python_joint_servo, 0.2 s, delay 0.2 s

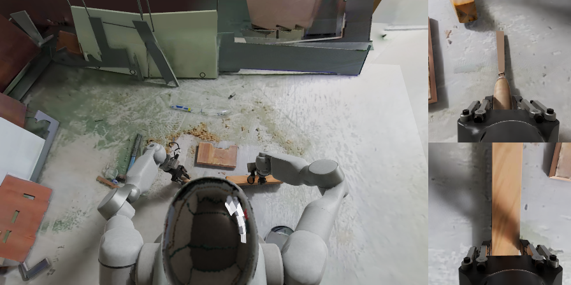R joints 7 61 -94 63 23 -25 -33, 456 -237 41, 4 -4 -100, 99 14 3, 44. L joints 28 -68 16 -40 25 -20 65, 426 140 26, -15 -46 -88, -95 31 0, 32. Camera -11 1 1506, 42 1 -91, 5 -100 2
right.servo_j([0.116, 1.063, -1.636, 1.105, 0.403, -0.433, -0.582])
right.gripper.move(0.044)
left.servo_j([0.483, -1.192, 0.273, -0.704, 0.438, -0.345, 1.142])
left.gripper.move(0.032)

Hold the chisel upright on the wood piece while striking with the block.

right.servo_j([0.095, 1.080, -1.635, 1.069, 0.402, -0.419, -0.574])
right.gripper.move(0.000)
left.servo_j([0.468, -1.209, 0.278, -0.657, 0.446, -0.365, 1.127])
left.gripper.move(0.000)
